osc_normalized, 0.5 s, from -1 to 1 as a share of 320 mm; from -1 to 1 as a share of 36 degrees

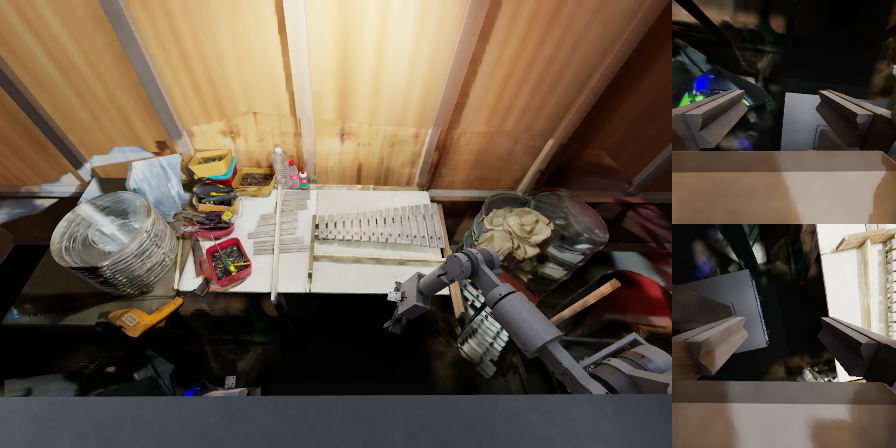R 461 -160 342, 7 29 -95, 98 -22 0, 74. L 277 296 160, 25 3 -97, 9 -100 0, 74. Base. Camera 107 1 1272, 59 0 -80, 0 -100 0

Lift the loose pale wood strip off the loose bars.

[0.000, 0.000, 0.000, 0.000, 0.000, 0.000, -1.00, 0.000, 0.000, 0.000, 0.000, 0.000, 0.000, -1.00, 0.079, -0.005, -0.001]
